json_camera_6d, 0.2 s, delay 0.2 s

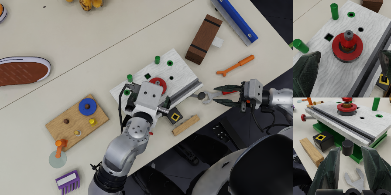R 203 -8 698, -96 -9 28, 16 -96 25, 27. L 18 -11 657, 26 -58 77, 94 32 -8, 71. Camera 771, 1 -25 -97
{"right": {"position": [0.203, -0.008, 0.698], "rotation": [-0.244, -0.281, -0.928, 0.161, -0.956, 0.247], "gripper": 0.027}, "left": {"position": [0.018, -0.011, 0.657], "rotation": [0.203, -0.746, -0.634, 0.943, 0.322, -0.077], "gripper": 0.071}}

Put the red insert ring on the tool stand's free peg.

{"right": {"position": [0.203, -0.008, 0.698], "rotation": [-0.244, -0.281, -0.928, 0.161, -0.956, 0.247], "gripper": 0.027}, "left": {"position": [0.024, -0.022, 0.687], "rotation": [0.202, -0.746, -0.635, 0.946, 0.317, -0.071], "gripper": 0.072}}
